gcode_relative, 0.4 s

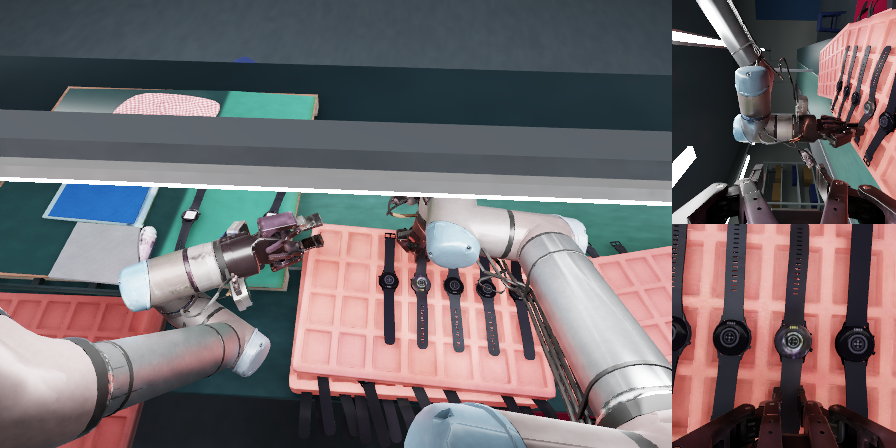R 548 -228 121, 0 0 -100, 0 100 0, 19. L 483 -9 309, 40 -92 0, 0 0 -100, 60. Camera 118 -58 899, 54 3 -84, 5 -100 0

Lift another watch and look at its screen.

T1 G91 G1 X0.0 Y0.6 Z61.5 A0.6 B0.1 C0.1 S0.0
T2 G91 G1 X2.7 Y-8.8 Z0.1 A0.0 B0.0 C-1.1 S60.3
